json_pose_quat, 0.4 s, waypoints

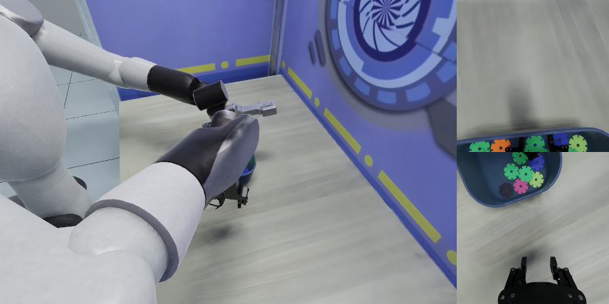R 415 -124 105, 9 16 -98, 88 -48 0, 39. L 510 81 19, 33 -14 -93, -21 -98 7, 40. Camera 319 -512 681, 17 68 -71, 97 -26 -2
{"right": {"position": [0.415, -0.124, 0.105], "rotation": [0.047, -0.856, -0.510, -0.078], "gripper": 0.039}, "left": {"position": [0.510, 0.081, 0.019], "rotation": [0.051, 0.978, -0.099, 0.174], "gripper": 0.040}}

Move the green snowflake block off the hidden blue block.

{"right": {"gripper": 0.040}, "left": {"position": [0.510, 0.084, 0.016], "rotation": [0.049, 0.979, -0.101, 0.170], "gripper": 0.028}}
